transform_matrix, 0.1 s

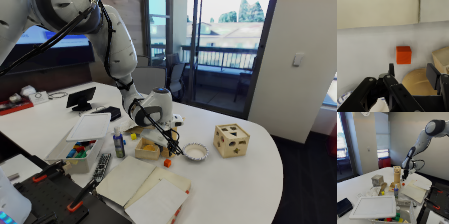R 556 -195 99, 10 1 -99, 6 100 2, 52. Camera -8 -532 643, 78 45 -44, 49 -87 -1
matrix: -0.993 0.056 0.100 0.556 0.057 0.998 0.010 -0.195 -0.100 0.015 -0.995 0.099; gripper: 0.052

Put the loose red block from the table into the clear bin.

matrix: -0.994 0.051 0.101 0.558 0.052 0.999 0.002 -0.199 -0.101 0.007 -0.995 0.094; gripper: 0.051
